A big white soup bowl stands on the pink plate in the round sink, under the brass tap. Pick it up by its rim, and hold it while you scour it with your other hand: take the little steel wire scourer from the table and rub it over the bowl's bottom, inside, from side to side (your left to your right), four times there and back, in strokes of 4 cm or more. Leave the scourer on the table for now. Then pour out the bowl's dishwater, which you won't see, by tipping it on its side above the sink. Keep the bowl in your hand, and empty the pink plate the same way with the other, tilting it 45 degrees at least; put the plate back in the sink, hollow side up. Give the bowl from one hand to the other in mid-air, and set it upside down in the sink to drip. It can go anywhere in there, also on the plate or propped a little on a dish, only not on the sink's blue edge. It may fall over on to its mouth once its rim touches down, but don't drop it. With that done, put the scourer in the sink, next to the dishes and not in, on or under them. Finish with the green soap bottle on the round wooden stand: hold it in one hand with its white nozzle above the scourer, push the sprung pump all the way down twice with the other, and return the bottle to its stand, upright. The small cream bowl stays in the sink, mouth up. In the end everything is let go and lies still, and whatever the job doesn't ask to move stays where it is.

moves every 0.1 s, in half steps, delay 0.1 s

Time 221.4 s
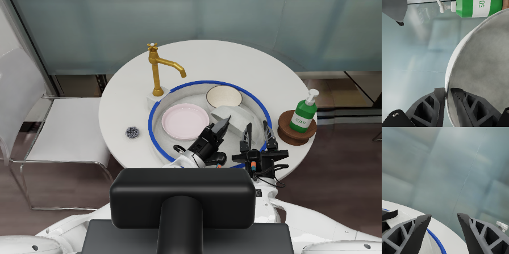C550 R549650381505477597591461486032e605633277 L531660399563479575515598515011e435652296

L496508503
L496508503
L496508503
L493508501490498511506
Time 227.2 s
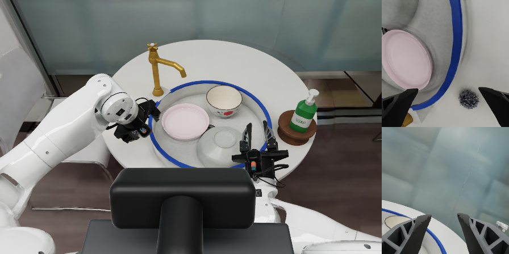C550 R549650381505477597591461486032e605633277 L462675398518591537426537444072e404622310

L453530539493504519500
L458532539491504518500e523478534
L463530537492504516500e525476535
L468524533495504513500
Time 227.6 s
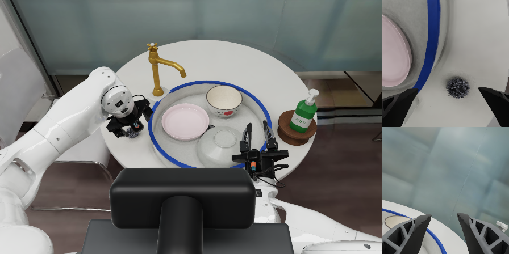C550 R549650381505477597591461486032e605633277 L453682405507595531421524444072e408620315

L477518528496502512500
L489510517499500506500
L494506512500502504500
L489510512497502505500
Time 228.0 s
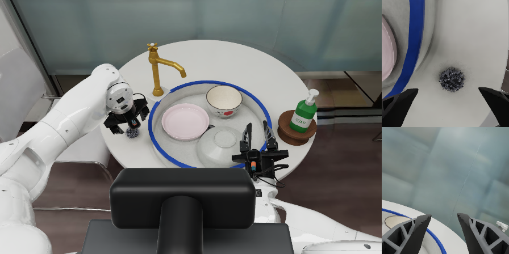C550 R549650381505477597591461486032e605633277 L449685409502596529419518445072e412618319

L488510514497502505500
L491508513499502506500e509484513
L493506510e507484513
L493504510498502504500
